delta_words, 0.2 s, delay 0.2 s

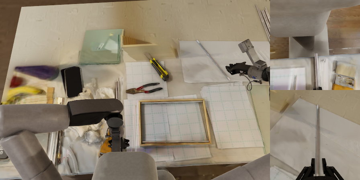R 449 962 591, -33 73 60, 88 0 48, 16. L -81 1021 203, 2 96 -28, -100 1 -5, 5. Camera 1038, -1 90 44, 100 1 0

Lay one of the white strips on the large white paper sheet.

R right 0 tipaway 0 close 1 L left 1 up 45 near 3 tipnear 1 close 5
